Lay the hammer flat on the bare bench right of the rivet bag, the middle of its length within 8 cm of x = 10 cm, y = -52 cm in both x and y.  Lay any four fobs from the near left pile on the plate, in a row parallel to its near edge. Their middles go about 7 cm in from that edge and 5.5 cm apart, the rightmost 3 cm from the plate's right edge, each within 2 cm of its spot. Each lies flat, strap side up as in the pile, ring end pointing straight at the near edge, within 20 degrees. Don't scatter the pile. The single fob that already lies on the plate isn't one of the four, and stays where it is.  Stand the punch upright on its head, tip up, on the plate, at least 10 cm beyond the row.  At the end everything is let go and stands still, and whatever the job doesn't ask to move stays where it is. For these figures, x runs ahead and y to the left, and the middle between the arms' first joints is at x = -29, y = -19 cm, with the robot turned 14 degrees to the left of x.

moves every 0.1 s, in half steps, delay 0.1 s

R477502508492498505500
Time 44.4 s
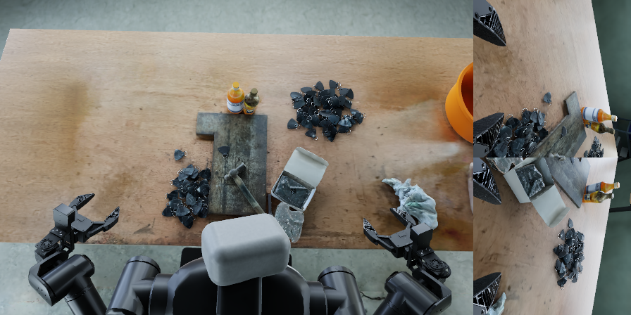C570 R619772300475559577594496533092e579755192 L396772311535558574590502456093e424755199

R453504516485496509500
R410504531475488514500
R383506542468486521500
R366502549466482523500e615486587
R366502549464482523500e608486614
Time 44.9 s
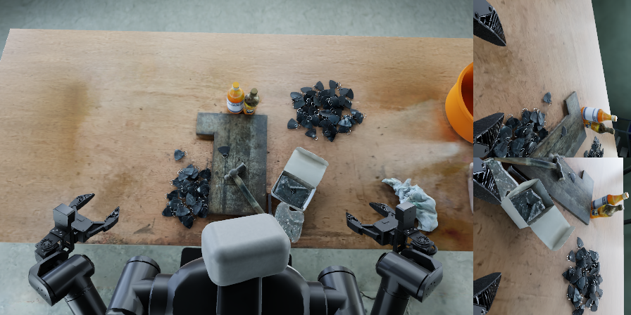C570 R600775305462569561591518536092e592753199 L396772311535558574590502456093e424755199

R369504547474474526500
R422498532479490512500
R426502530469498509500e621398584
R398496534455498514500e621390629
R351488544444492525500e622366671
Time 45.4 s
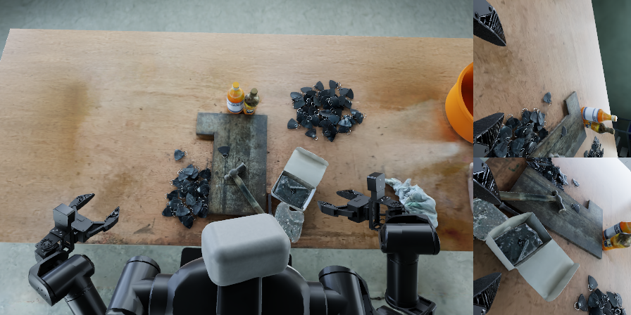C570 R579778314445571544582537543092e610748216 L396772311535558574590502456093e424755199

R320488551435488533500e605362708
R310494554423488536500e562384740
R322514557428492502491e517400757
R341534563443490465491e470412765
R351556562462486429481e420420769
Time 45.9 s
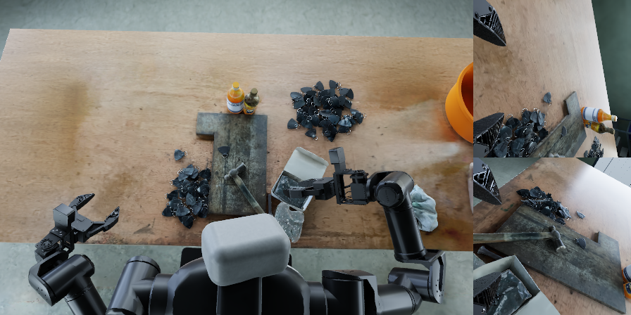C570 R545779322429569517568560542089e619736247 L396772311535558574590502456093e424755199

R353572562476478404485e366422774
R354584556487468389479e311416770
R360588554496462380485e258402753
R388584549503462389483e249400699
R418574547508466407489e258408634
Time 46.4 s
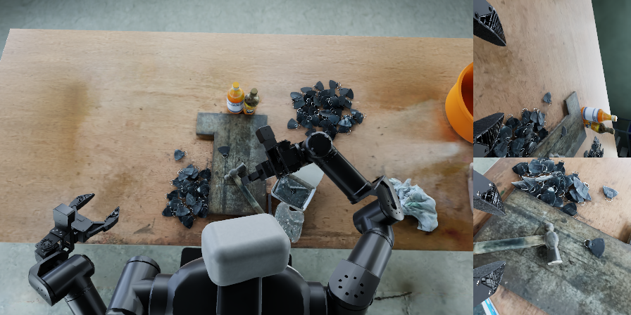C570 R513793332469595498584529546063e596728288 L396772311535558574590502456093e424755199

R465556535510482447494e352448560
R501544518505496484500
R515528507
R502510498
hold
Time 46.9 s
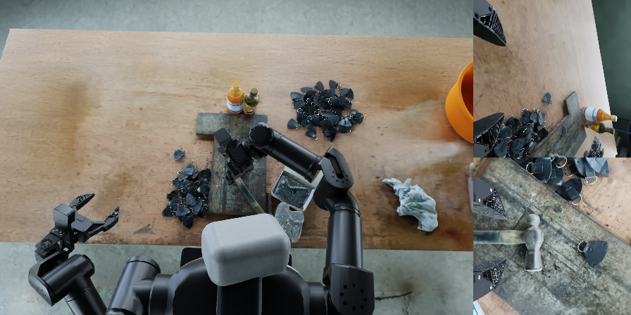C570 R506804337500600500583500556055e567719303 L396772311535558574590502456093e424755199

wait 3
R498524498
R498546498
R500556494
R500550496
R500528498500502500460
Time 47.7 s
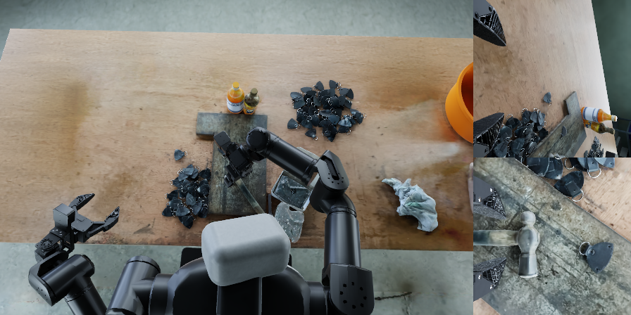C570 R505812337500600500583500556055e565722302 L396772311535558574590502456093e424755199

R500510498500502500460
R500502500500500500460
R500500500500500500472
R500500498500500500475
R500500498500500500475
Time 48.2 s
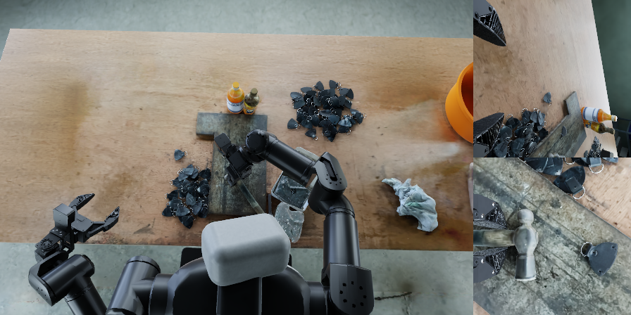C570 R505815337500600500583500556026e565723301 L396772311535558574590502456093e424755199

R500500498500500500475
R500480498
R500460500
R498452506
R499454510
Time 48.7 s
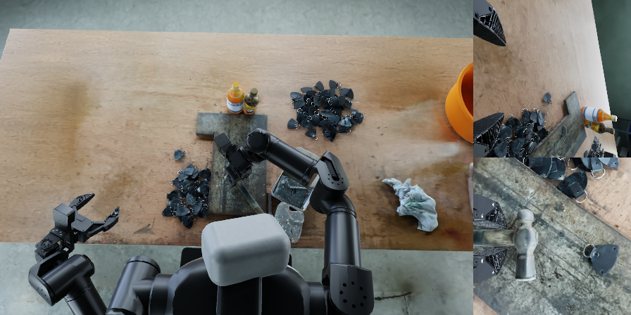C570 R505811336500600499583500556026e566723302 L396772311535558574590502456093e424755199

R498472506e507476509
R500486506e504482506
R502494506
R500494506
R500494506
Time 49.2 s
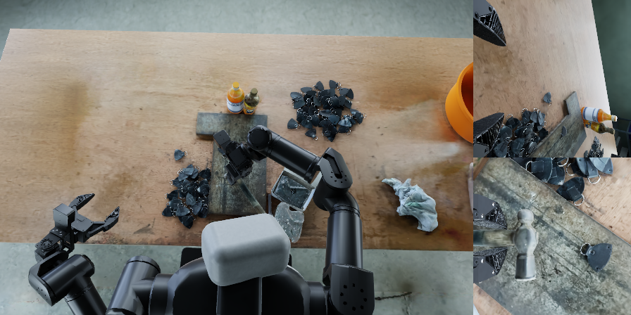C570 R505807336500600499583500556026e567719303 L396772311535558574590502456093e424755199

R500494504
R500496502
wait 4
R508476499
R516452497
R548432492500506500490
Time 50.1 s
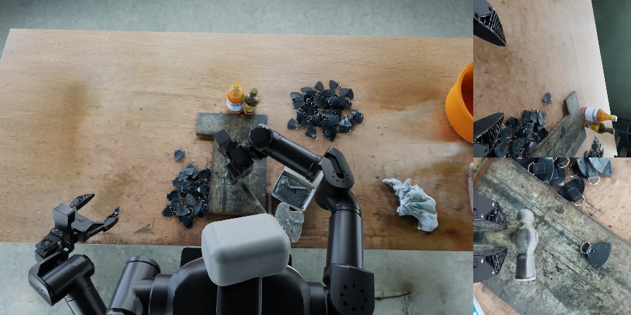C570 R506803336500600499583500556026e571718302 L396772311535558574590502456093e424755199

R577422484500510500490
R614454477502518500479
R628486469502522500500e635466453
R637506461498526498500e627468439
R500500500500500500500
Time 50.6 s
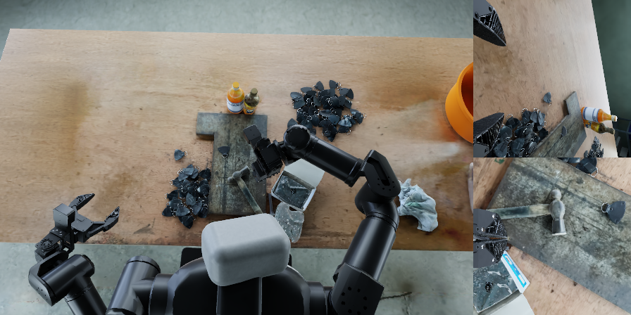C570 R530791331499600500590501543000e594711297 L396772311535558574590502456093e424755199

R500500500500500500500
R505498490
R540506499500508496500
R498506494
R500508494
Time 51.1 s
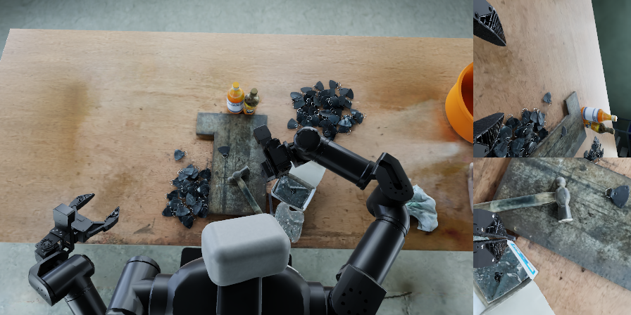C570 R534790331499600501591500541000e600708295 L396772311535558574590502456093e424755199

R502508496
R502508496
R502506496
R502504498
hold
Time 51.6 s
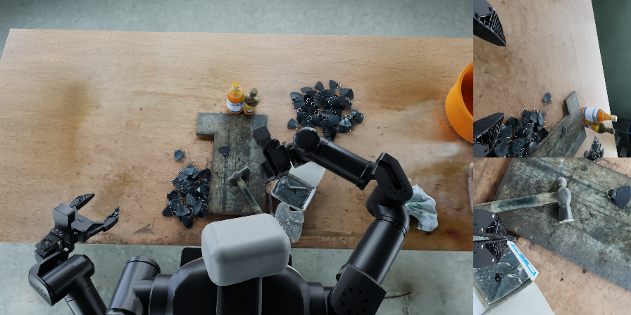C570 R533790331499600500591500541000e599709295 L396772311535558574590502456093e424755199

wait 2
R476508502500496500540
R452514506500492500540
R412524505498486500540
R389532511498482500526
R396540507498482500517e393510537
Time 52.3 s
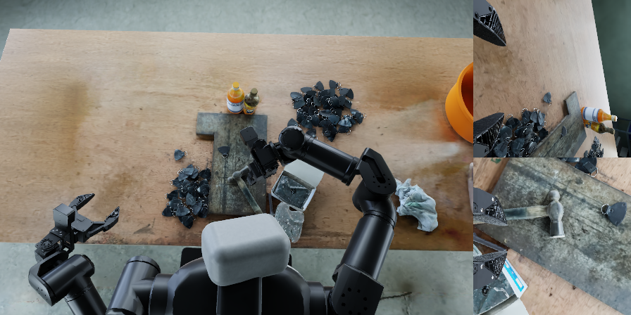C570 R525793332500600501589500545037e591710299 L396772311535558574590502456093e424755199

R420546509498488500510e407512522
R465544509500494498505
R486540501
R502526498
R500508496
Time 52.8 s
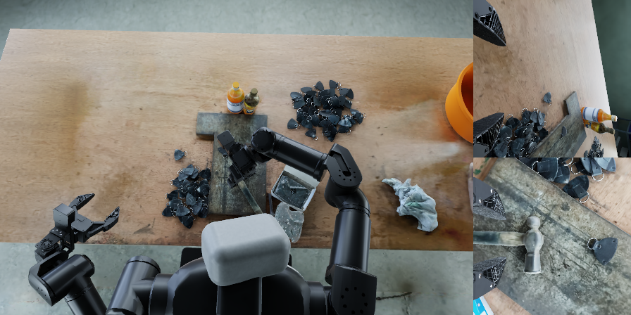C570 R508804334500600500585500553053e573714304 L396772311535558574590502456093e424755199

hold
hold
R498520502500502500500
R500542504500506500500
R500550500
R500548498
